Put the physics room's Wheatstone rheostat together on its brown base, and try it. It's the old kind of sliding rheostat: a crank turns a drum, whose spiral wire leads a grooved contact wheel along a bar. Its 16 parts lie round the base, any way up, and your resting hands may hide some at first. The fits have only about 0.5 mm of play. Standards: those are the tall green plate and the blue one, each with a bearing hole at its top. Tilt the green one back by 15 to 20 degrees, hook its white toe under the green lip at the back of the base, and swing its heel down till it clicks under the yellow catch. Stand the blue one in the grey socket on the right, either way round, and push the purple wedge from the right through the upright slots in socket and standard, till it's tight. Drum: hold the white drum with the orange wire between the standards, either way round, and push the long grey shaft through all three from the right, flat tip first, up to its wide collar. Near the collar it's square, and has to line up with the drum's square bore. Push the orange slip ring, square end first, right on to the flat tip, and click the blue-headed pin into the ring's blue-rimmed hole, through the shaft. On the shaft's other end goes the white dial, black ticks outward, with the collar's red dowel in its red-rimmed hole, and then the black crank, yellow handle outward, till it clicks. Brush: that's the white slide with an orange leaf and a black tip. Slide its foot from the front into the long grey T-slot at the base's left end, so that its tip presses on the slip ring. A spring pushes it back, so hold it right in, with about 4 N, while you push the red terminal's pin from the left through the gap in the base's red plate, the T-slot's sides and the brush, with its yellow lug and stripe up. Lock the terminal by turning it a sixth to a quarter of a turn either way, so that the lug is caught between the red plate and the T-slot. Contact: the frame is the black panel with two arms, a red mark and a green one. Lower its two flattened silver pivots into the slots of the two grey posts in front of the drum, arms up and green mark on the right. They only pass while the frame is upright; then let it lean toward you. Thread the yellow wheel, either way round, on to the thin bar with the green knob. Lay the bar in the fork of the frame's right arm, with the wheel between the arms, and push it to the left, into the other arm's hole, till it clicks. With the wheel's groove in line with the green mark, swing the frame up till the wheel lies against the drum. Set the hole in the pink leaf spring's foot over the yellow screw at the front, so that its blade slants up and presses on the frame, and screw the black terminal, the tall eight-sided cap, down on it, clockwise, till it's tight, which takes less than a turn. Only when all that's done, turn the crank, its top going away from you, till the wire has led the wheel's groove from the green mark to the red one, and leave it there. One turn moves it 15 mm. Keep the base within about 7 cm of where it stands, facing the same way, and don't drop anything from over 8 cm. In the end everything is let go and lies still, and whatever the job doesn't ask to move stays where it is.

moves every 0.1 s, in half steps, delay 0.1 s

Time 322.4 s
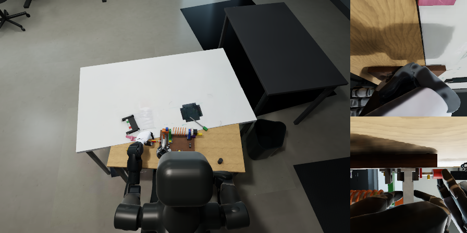C558 R482805382501525597400498501015e569791323 L466813394569572499504498600019e443803308

R509512505
R510512507
R509514505 L500500500510500501490
R509514505 L506500500520500500490
R509512505 L510500496520500500490
R509512505 L514504488513502498490
R509514505 L515502490501504499490
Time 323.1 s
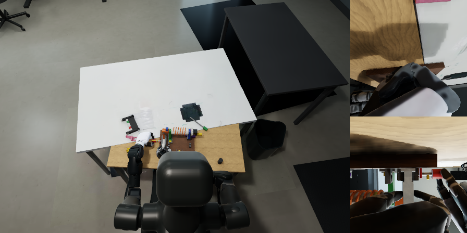C558 R482805382501525597400498501015e569791323 L466813394569572506504488599019e443804305

R509514505 L517504494494502500490
R509512505 L521504501484500502490e528492526
R509512505 L524504506476498502490e534486540
R509512505 L526500508473498499490
R509512505 L524498506474500498490
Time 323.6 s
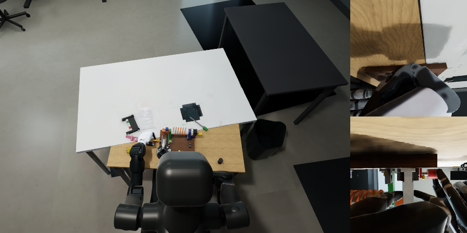C558 R482805382501525597400498501015e569791323 L469813394568573500503497600019e447803308

R509514505 L517494502482502499490
R509514505 L514490497487504499490
R509512505 L514488491497504497490
R509512505 L517490494506502497490
R509512505 L518496501517500500490e531514477
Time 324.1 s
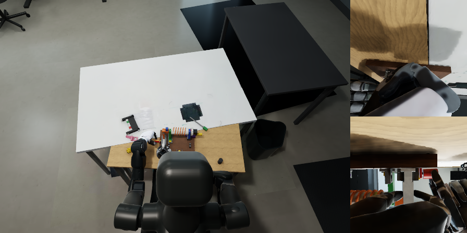C558 R482805382501525597400498501015e569791323 L471813393568572492503508600019e449801313

R509512505 L523504508524500501490e536518468
R509512505 L521506504514500500490
R509512505 L520504494
R507510504 L522498488
R507510504 L525496485
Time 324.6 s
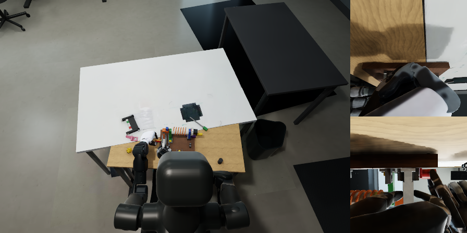C558 R482805382501525597400498501015e569791323 L472813394567574501501498600019e452803309

R507510504 L500500500500500500490
R507510504
R507510504
R507510504
R509510505 L504498498
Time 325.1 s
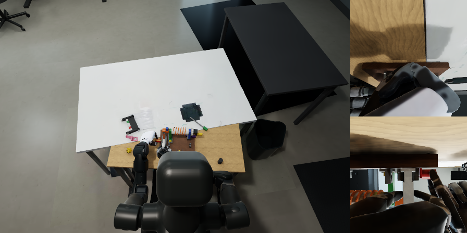C558 R482805382501525597400498501015e569791323 L472813394567574502501497600019e453804308

R507510504
R507510504
R507510504
R507510504
R509510505
R507510504
R509510505
R507510504 L501500499513500501490
R507510504 L501502499525500499490
R509510505 L501504499532500498490
R509510505 L501506496532498498490
R509510505 L501506496531498499490
R507510504 L501506496532500498490
